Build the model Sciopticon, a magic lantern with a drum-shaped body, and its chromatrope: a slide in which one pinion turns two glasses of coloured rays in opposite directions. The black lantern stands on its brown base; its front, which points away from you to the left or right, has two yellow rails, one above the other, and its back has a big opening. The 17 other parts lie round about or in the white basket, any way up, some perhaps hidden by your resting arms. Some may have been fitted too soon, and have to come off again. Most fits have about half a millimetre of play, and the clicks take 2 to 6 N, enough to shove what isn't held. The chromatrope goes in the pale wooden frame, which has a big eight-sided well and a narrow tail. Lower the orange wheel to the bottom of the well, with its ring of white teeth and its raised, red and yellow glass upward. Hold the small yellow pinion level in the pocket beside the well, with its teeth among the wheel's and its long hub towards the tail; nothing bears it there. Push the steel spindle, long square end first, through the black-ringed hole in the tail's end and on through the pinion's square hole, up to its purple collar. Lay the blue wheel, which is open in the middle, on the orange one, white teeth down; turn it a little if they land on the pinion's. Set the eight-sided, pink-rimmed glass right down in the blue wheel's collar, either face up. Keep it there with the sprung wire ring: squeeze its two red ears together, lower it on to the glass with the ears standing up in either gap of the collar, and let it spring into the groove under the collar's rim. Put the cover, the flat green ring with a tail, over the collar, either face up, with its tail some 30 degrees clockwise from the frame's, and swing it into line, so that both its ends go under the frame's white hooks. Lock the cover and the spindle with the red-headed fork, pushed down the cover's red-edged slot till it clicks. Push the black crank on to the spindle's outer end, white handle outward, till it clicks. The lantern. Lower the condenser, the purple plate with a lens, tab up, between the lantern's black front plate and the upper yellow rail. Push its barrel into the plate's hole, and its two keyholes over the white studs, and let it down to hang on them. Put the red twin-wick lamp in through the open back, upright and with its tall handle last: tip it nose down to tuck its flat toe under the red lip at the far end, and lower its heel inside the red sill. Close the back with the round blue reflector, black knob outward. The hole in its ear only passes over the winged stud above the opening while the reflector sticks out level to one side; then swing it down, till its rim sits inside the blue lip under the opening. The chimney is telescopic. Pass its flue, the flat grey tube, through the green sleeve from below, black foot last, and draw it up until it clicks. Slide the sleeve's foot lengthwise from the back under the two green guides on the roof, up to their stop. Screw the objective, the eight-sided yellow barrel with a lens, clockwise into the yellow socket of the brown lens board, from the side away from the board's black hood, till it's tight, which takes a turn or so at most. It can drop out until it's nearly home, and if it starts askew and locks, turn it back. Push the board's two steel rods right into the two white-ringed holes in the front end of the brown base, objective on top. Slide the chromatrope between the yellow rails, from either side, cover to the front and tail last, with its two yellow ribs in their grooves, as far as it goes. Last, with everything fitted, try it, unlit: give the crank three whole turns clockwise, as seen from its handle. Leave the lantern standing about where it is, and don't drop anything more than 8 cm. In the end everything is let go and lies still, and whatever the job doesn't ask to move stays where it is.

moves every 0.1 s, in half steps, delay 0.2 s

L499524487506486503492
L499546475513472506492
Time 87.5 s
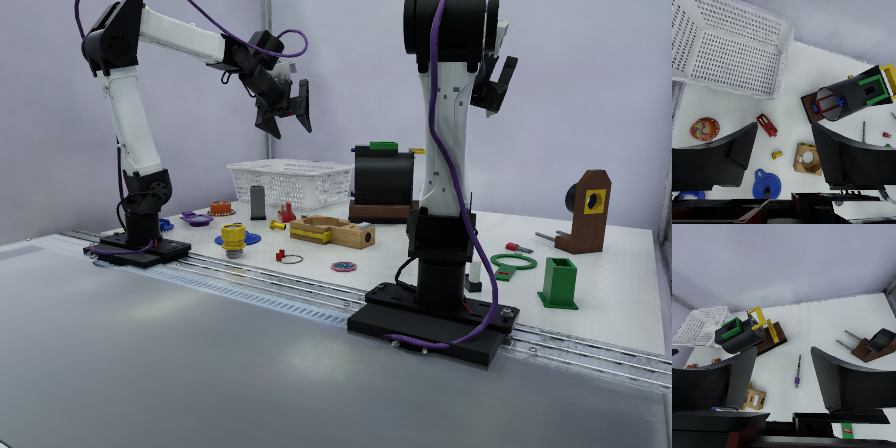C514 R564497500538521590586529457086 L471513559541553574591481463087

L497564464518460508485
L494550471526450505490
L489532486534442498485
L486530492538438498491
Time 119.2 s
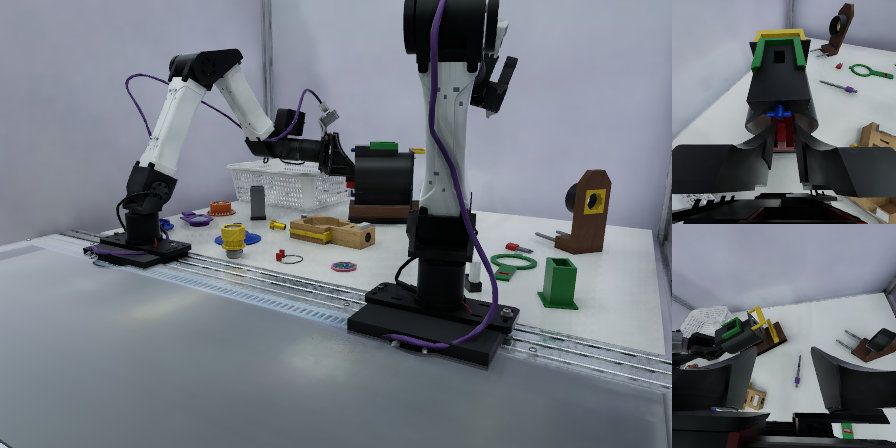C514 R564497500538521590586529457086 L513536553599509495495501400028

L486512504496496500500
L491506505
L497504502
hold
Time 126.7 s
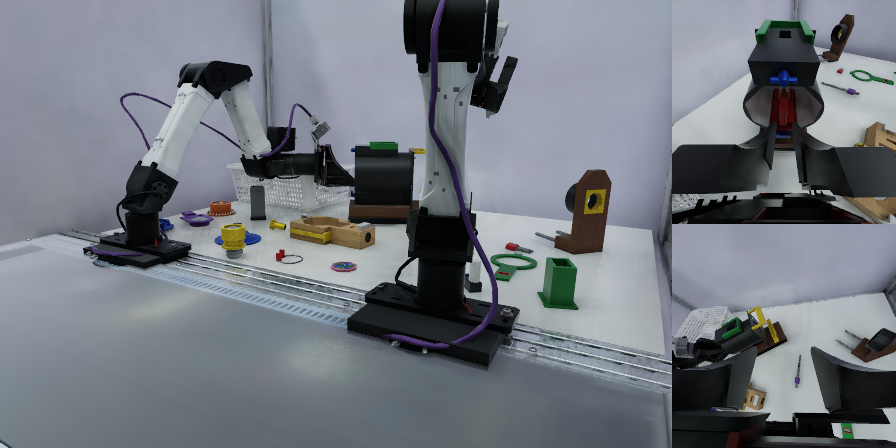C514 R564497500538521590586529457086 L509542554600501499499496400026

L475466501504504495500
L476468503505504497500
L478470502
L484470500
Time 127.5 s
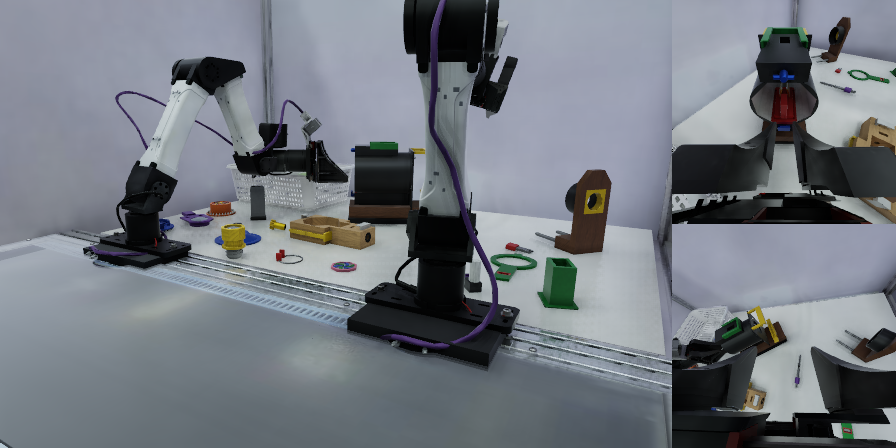C514 R564497500538521590586529457086 L505540555600500498498498400026

L494482501
L494488501
hold
L500506500
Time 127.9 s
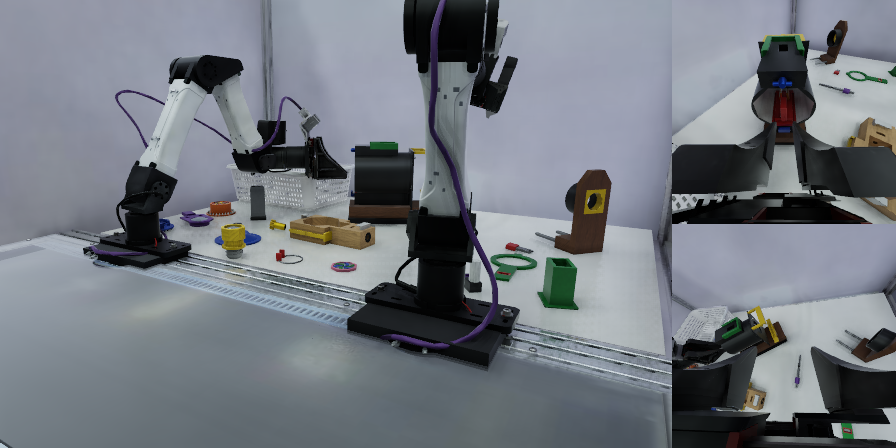C514 R564497500538521590586529457086 L504537555600498497497500400026

L500508500
L500506500
L501504502
hold
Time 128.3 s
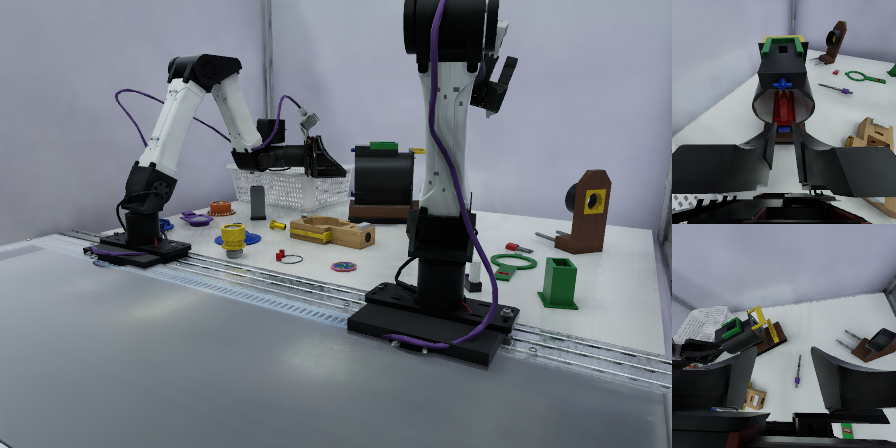C514 R564497500538521590586529457086 L504536555600499497497500400026

hold
hold
R505516474489496502500 L480494502499498510506
R510532450480494502500 L459488501498496520506
R512544430472490503500 L443480501498494529500
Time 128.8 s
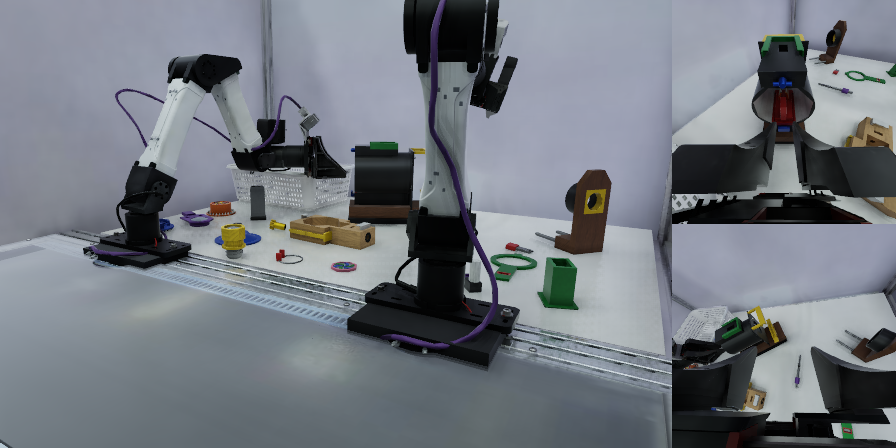C514 R564497500538521590586529457086 L504537555600499497497499400027

R510552415467488503495 L433478500501496532506
R504564412463484504495 L432494496496496537505
R500572414459482506500 L435518492491498540500
R497580413456480505500 L435524492488498542506
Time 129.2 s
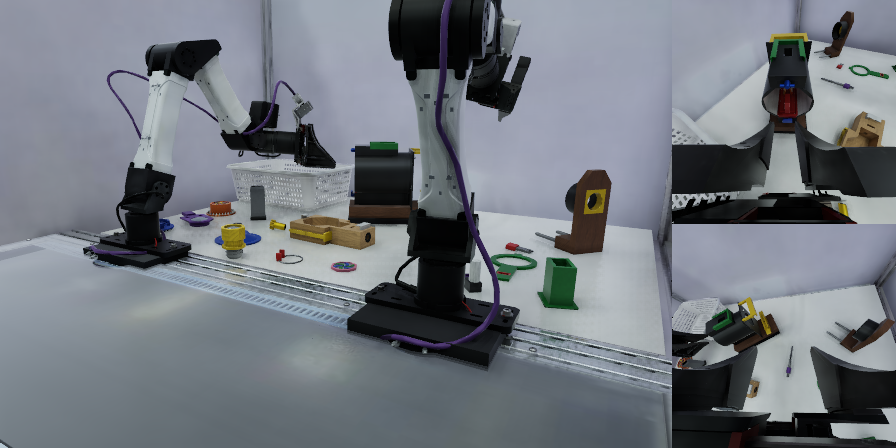C514 R568499491537529588586526456084 L496530556600509502501502400035

R495580413456478508500 L435514497491498540506
R493574414457478507500 L434502499495496538500
R491570410460478507494 L433498500497496539506
R489566411462478506494 L430500500497496539506
